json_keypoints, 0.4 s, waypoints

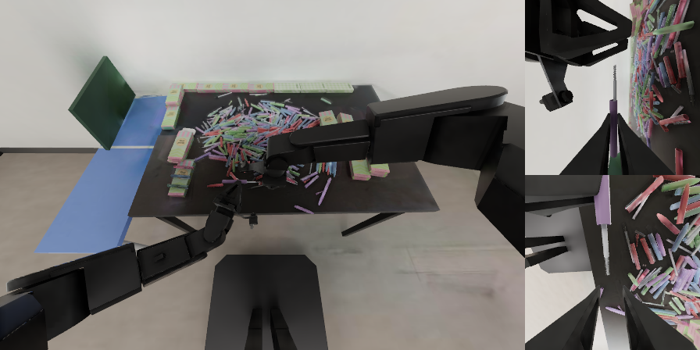R 472 -8 131, 1 5 -100, 100 -6 1, 32. L 463 102 136, 93 -36 10, 10 -2 -100, 10. Base. Camera 217 25 626, 50 0 -87, 0 -100 0
{"right": {"points": [470.8, -13.6, 250.4, 446.2, -6.5, 130.3, 498.4, -9.4, 130.8]}, "left": {"points": [351.0, 145.2, 124.1, 464.0, 102.1, 120.7, 461.1, 102.6, 150.3]}, "base": [0.0, 0.0, 0.000]}

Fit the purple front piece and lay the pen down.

{"right": {"points": [449.4, -77.1, 239.0, 428.8, -56.7, 119.5, 481.5, -65.6, 120.9]}, "left": {"points": [351.0, 158.2, 123.7, 463.7, 115.4, 122.1, 461.9, 115.5, 144.2]}, "base": [0.0, 0.0, -0.001]}
